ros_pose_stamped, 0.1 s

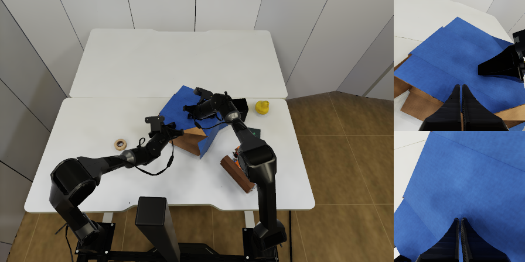R 475 -21 157, 28 52 -80, 13 -85 -51, 0. L 407 48 178, 85 -27 -45, -10 -92 37, 0. Camera -144 -48 997, 54 0 -84, 4 -100 3
right_pose: {position: {x: 0.4749, y: -0.0214, z: 0.1570}, orientation: {x: -0.949, y: -0.024, z: -0.156, w: 0.272}}
right_gripper: {position: 0.0000}
left_pose: {position: {x: 0.4072, y: 0.0484, z: 0.1785}, orientation: {x: 0.851, y: 0.049, z: 0.488, w: 0.188}}
left_gripper: {position: 0.0000}

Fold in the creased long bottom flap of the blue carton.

right_pose: {position: {x: 0.4695, y: -0.0294, z: 0.1286}, orientation: {x: -0.958, y: -0.020, z: -0.129, w: 0.254}}
left_pose: {position: {x: 0.3990, y: 0.0527, z: 0.1419}, orientation: {x: 0.859, y: 0.042, z: 0.475, w: 0.184}}
